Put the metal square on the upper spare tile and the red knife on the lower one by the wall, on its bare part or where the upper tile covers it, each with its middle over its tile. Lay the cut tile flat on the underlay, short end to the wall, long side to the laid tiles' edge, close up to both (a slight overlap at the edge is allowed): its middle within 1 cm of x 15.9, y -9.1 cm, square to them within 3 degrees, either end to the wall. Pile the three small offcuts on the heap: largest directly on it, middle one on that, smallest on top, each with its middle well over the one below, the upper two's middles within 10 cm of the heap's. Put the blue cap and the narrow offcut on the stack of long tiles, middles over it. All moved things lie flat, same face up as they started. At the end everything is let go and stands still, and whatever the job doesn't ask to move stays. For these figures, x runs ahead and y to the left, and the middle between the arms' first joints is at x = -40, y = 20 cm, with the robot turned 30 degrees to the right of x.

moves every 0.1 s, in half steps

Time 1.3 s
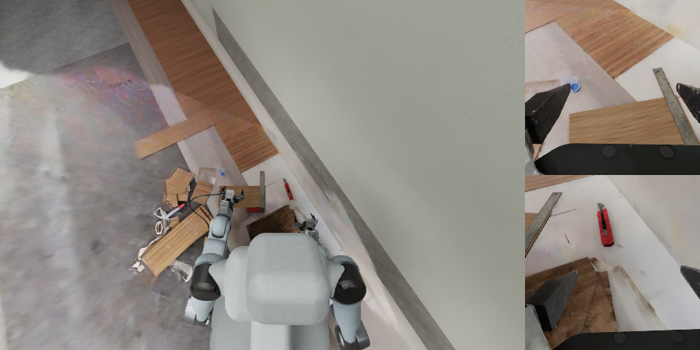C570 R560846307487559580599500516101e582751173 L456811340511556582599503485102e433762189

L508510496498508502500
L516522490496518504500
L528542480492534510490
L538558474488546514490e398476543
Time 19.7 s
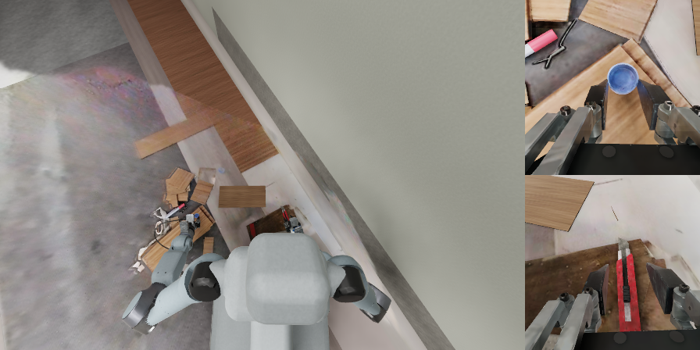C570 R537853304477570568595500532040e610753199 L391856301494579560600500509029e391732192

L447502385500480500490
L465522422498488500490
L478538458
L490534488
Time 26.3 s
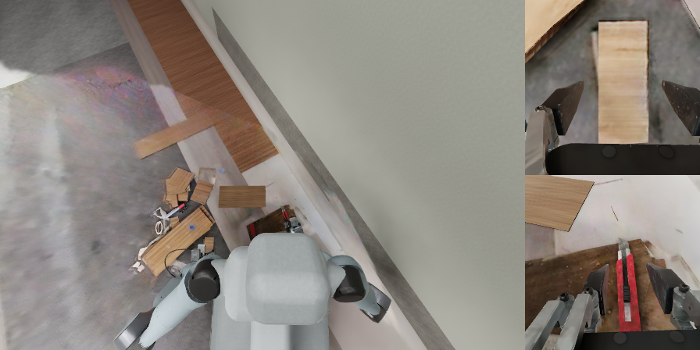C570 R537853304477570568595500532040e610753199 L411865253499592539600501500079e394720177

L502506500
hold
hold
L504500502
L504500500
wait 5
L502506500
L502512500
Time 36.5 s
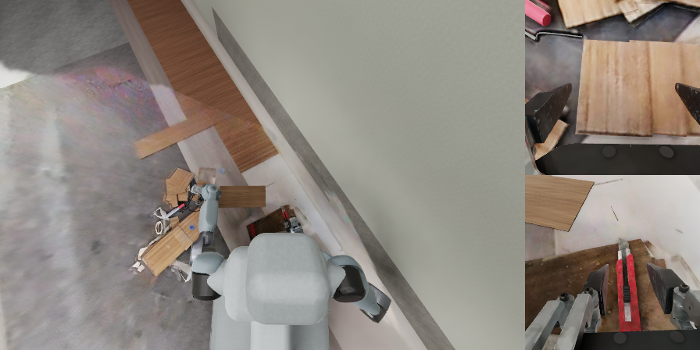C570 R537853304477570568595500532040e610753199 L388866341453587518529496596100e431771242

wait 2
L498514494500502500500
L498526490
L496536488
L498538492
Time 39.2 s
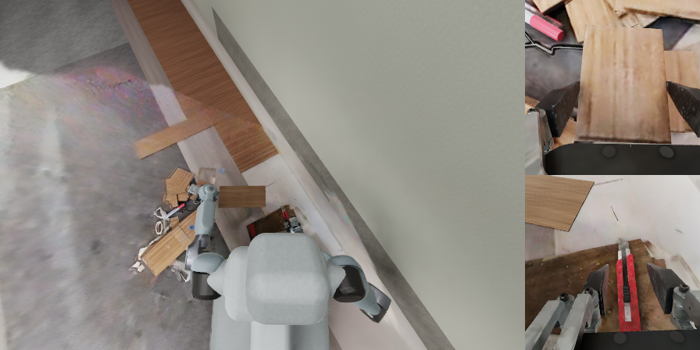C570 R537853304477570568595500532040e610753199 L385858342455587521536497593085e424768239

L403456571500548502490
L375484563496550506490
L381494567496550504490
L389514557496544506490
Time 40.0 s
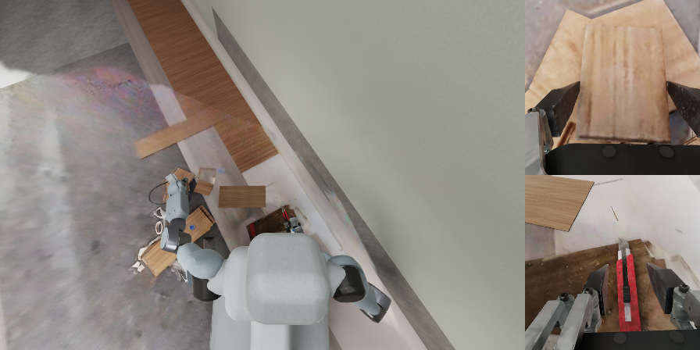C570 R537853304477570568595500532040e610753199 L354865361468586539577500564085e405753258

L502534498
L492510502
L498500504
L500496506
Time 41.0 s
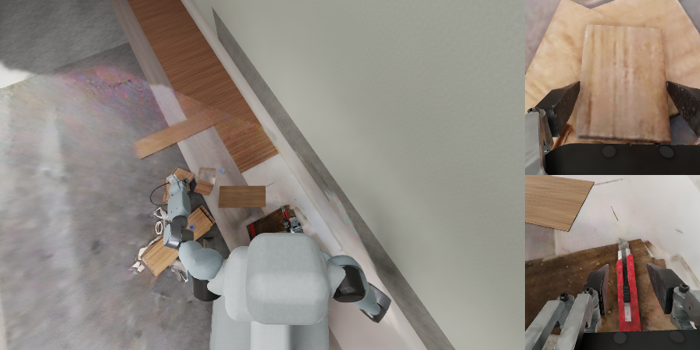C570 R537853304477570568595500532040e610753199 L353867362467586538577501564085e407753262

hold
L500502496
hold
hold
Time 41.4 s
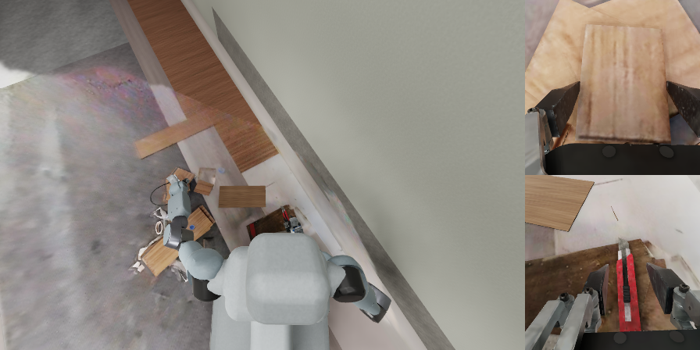C570 R537853304477570568595500532040e610753199 L353867361467586538577501564085e407753262

hold
hold
L500500500500500500515
L500500500500500500515
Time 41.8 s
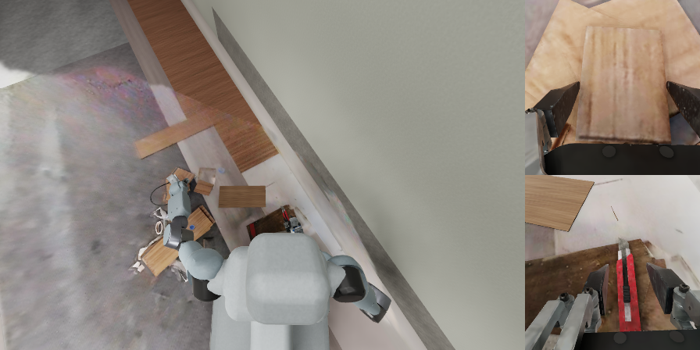C570 R537853304477570568595500532040e610753199 L354867361468586538577501564091e407753262

L498500500500500500512
hold
hold
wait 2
L502482502
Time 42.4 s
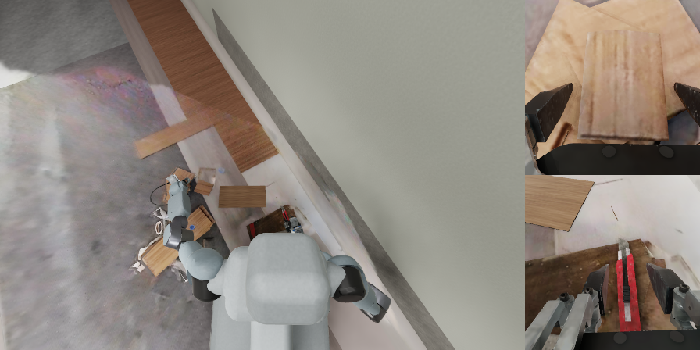C570 R537853304477570568595500532040e610753199 L354867361468587538577501564098e407754261

L506466500
L536462494502484500496
L570468487504468498500
L616484489506460496491
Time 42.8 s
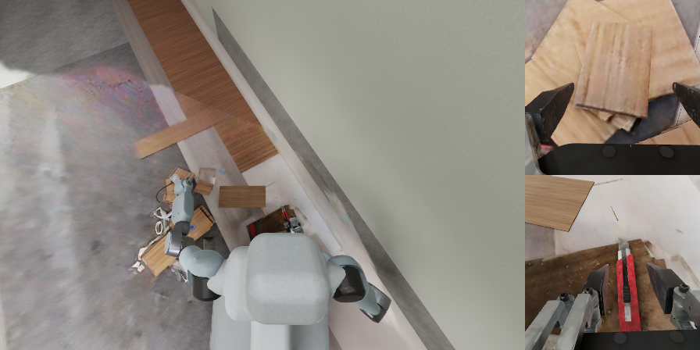C570 R537853304477570568595500532040e610753199 L359861358462586533568501573096e408757254

L624490483506454496492
L628496481508452494489
L618496479506450496492
L596508483504460496493
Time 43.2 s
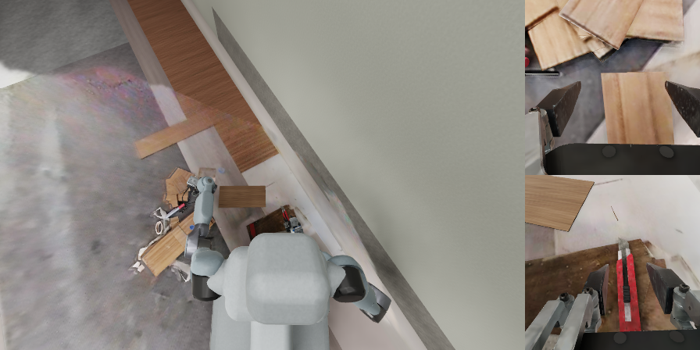C570 R537853304477570568595500532040e610753199 L386861353453586520534497594083e427767251

L574516493504472498500
L530520494502486500500
L514528496
L498516496
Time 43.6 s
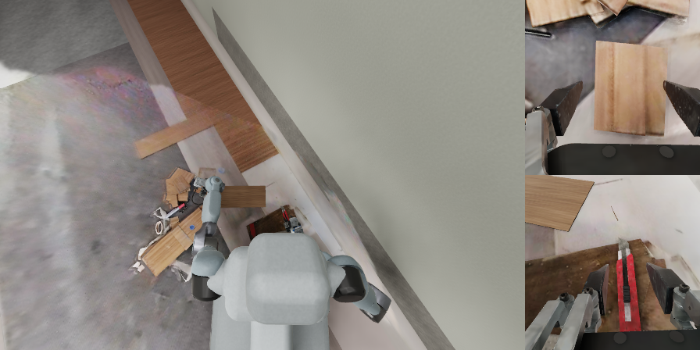C570 R537853304477570568595500532040e610753199 L392865352452586517525495597081e433769254

L502506498e492496506
Le492496506
L496498500
hold
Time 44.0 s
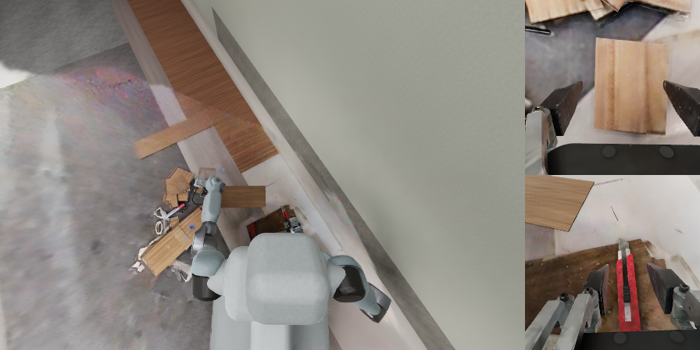C570 R537853304477570568595500532040e610753199 L392865352452586517526495597081e433769254

hold
L496512500498506500500
L494524502498512500500
L494534498498508500500
L496536496
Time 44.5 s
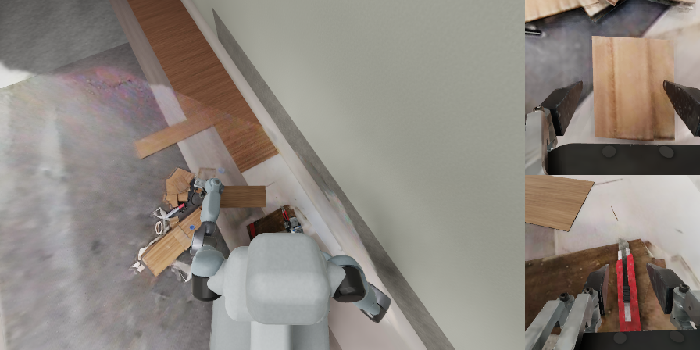C570 R537853304477570568595500532040e610753199 L391870352453586519530496595081e432768255

L500528498
L506520500
L504510500
L504502500
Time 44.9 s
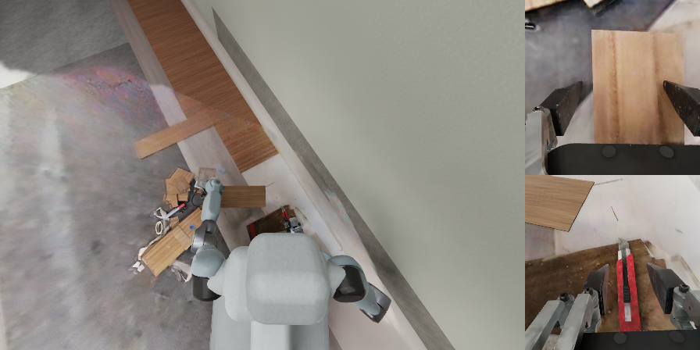C570 R537853304477570568595500532040e610753199 L391873352453586518530496595081e433768257

L504500500502500500468
L506500500502500500468
L506504496500502500477e490498498
L506504498500502500487e490498500
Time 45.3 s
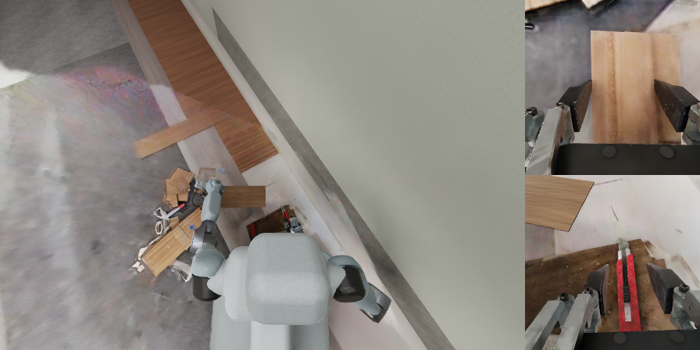C570 R537853304477570568595500532040e610753199 L391872353453586519531495595062e432768256

L504504496498500500487
L504504496498500500487
L504504496
L504504498
L504504498
L502504498
L502480498
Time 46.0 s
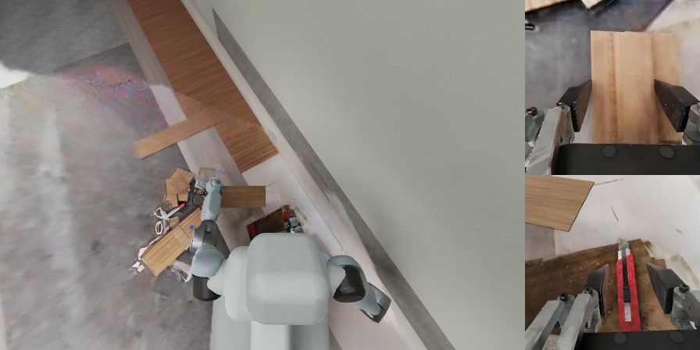C570 R537853304477570568595500532040e610753199 L392872352453586519531496595062e430767256

L502456498
L462428512502514500490
L426416525502528502490
L380442529500540504490
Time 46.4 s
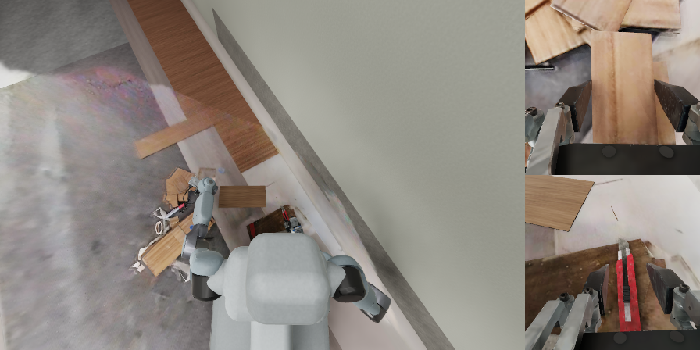C570 R537853304477570568595500532040e610753199 L383861354457587525545497589062e421765251

L372478535500552502490
L360496521496552506490
L364500517494552508490
L406520513496532504490
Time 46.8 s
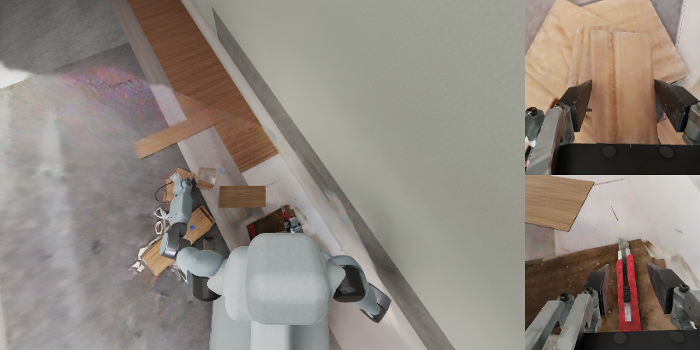C570 R537853304477570568595500532040e610753199 L359860361467586538575499566062e405755253

L434538501496512504490
L478540500
L488528498
L494512502
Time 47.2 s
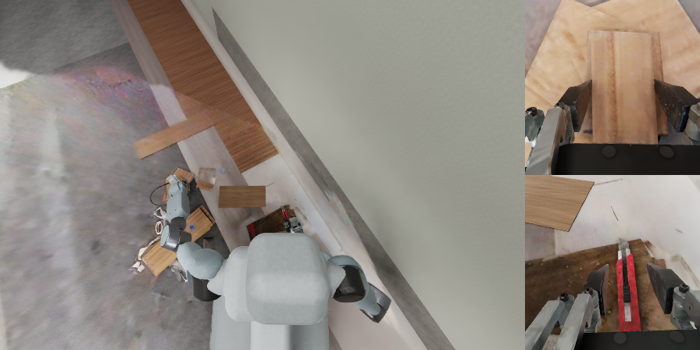C570 R537853304477570568595500532040e610753199 L354867360468587538577501563062e405752260

L496500502
L496494504
L496494504
L496496504
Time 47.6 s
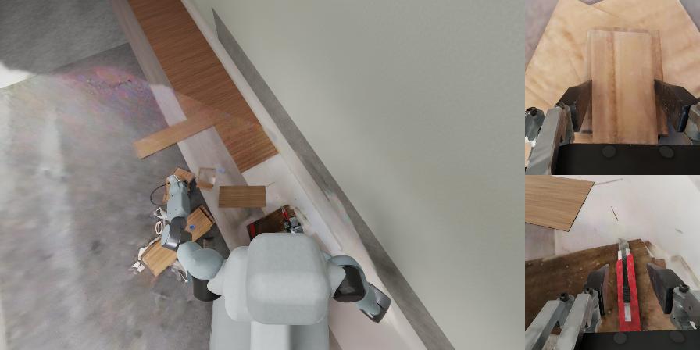C570 R537853304477570568595500532040e610753199 L354867360468587538577501564062e406752260

L496496502
L496496502
L496496502
L498498502
hold
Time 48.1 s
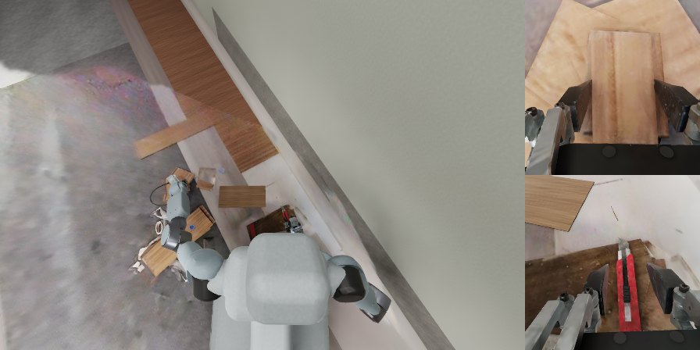C570 R537853304477570568595500532040e610753199 L353867361467586538577501564062e405752260

hold
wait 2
L500500500500500500515
L500500500500500500515
L500500500500500500512
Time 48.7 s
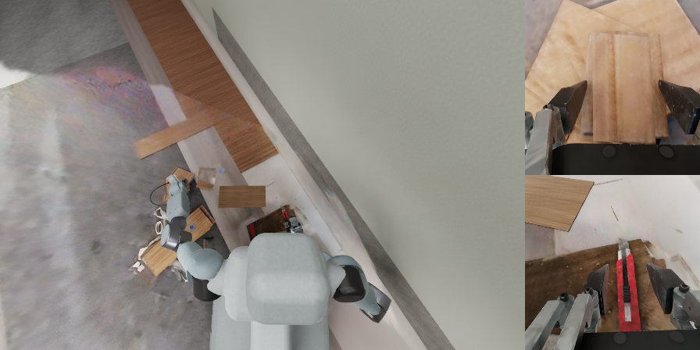C570 R537853304477570568595500532040e610753199 L353867361467586538577501564074e405752260

hold
hold
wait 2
L502484500
L506468500
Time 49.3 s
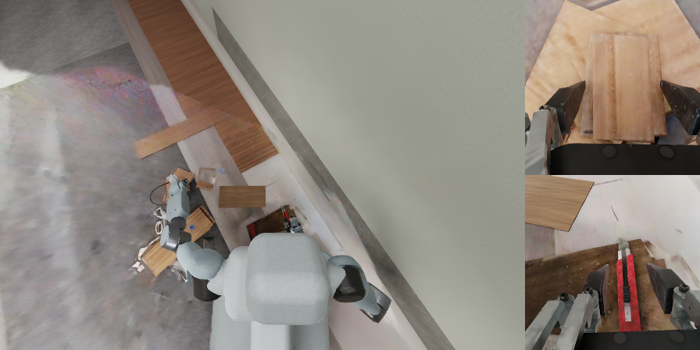C570 R537853304477570568595500532040e610753199 L354865361467586538577502564076e406753259

L542462500502484498500
L580468499502468498500
L626484509504464496500
L632494509504460496500
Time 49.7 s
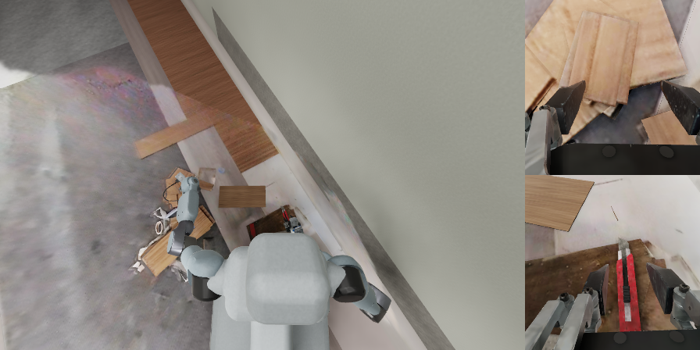C570 R537853304477570568595500532040e610753199 L369860359458586529560502580076e413759255

L628498503502458496500
L624498501502458498500
L602506507502466498500
L580520507502474498500
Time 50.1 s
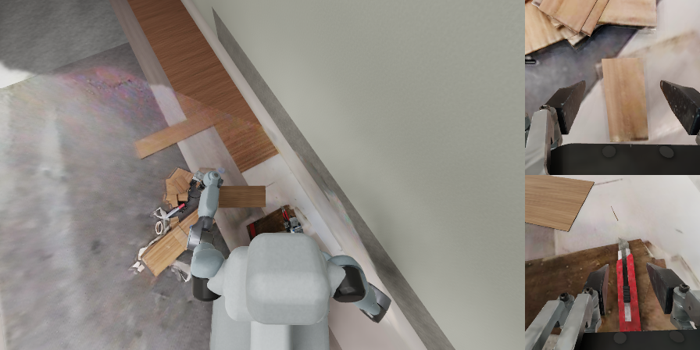C570 R537853304477570568595500532040e610753199 L391860360453586519538500593076e428765260

L534526498500484500500
L512530496
L496518496
L500508496
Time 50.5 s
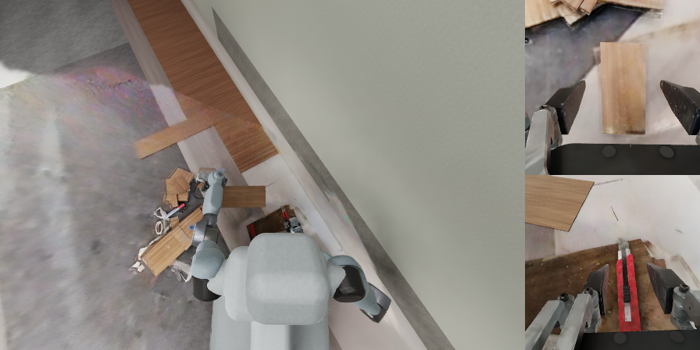C570 R537853304477570568595500532040e610753199 L394865359452586515531501595076e433765264

hold
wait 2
L504514504
L504526506
L502534500
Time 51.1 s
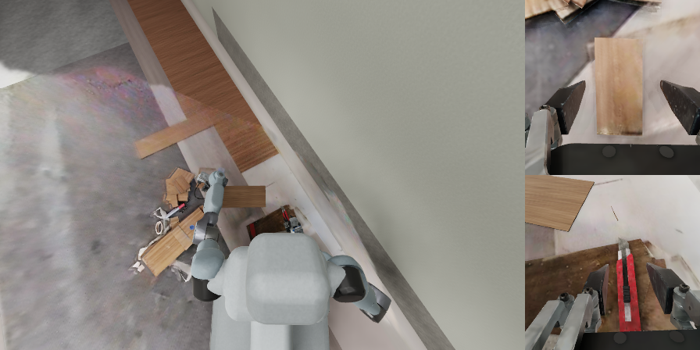C570 R537853304477570568595500532040e610753199 L395868361452586516532500595076e435765266

L500536496
L500528494
L500520496
L498510498
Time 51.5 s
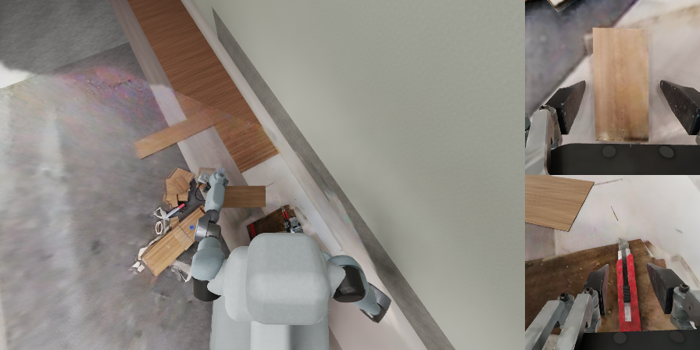C570 R537853304477570568595500532040e610753199 L395873360452586516531500595076e436764269

hold
L502500498500500498465
L504500498500500498465
L502502498500500500474
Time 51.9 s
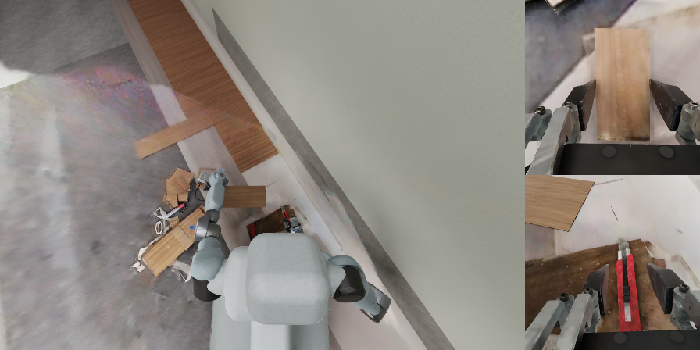C570 R537853304477570568595500532040e610753199 L395872361452586516531500595055e436764269

L502504494498500500487e490498500
L502504494498500500487e490498500
L502504494498502500487
L502504494
